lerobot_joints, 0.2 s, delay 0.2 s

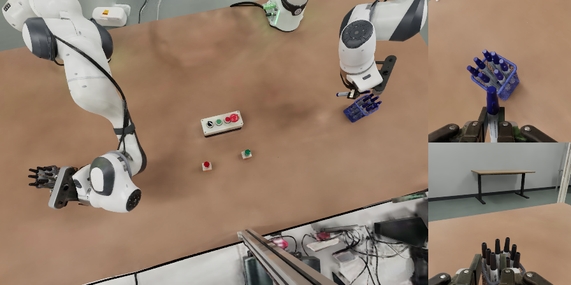R joints 36 64 -41 -67 -26 81 119, 620 -627 189, -41 -87 -27, -91 41 4, 25. L joints -21 6 10 -127 43 129 -87, 557 553 195, 16 51 -84, 77 -60 -22, 15. Camera 827 -93 951, -26 7 -96, 24 97 0
{"right_j1.pos": 36.2, "right_j2.pos": 63.9, "right_j3.pos": -40.8, "right_j4.pos": -66.7, "right_j5.pos": -26.0, "right_j6.pos": 80.9, "right_j7.pos": 119.0, "right_grip.pos": 29, "left_j1.pos": -20.8, "left_j2.pos": 5.9, "left_j3.pos": 10.4, "left_j4.pos": -127.3, "left_j5.pos": 42.7, "left_j6.pos": 128.9, "left_j7.pos": -86.7, "left_grip.pos": 17}

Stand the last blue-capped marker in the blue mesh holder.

{"right_j1.pos": 36.2, "right_j2.pos": 63.9, "right_j3.pos": -40.8, "right_j4.pos": -66.7, "right_j5.pos": -26.0, "right_j6.pos": 80.9, "right_j7.pos": 119.0, "right_grip.pos": 29, "left_j1.pos": -20.1, "left_j2.pos": 3.1, "left_j3.pos": 11.6, "left_j4.pos": -129.1, "left_j5.pos": 45.0, "left_j6.pos": 130.4, "left_j7.pos": -101.3, "left_grip.pos": 0}
